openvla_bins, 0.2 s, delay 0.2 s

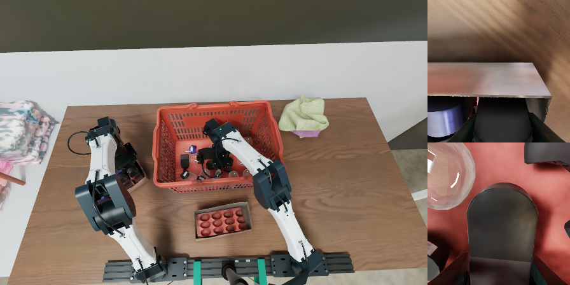R 20 98 952, -10 55 83, -6 -83 55, 43. L -353 87 887, -4 43 90, 80 -53 29, 36. Camera 916, 0 -46 -89

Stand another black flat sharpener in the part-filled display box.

128 129 129 128 128 127 62 128 128 128 128 128 128 70
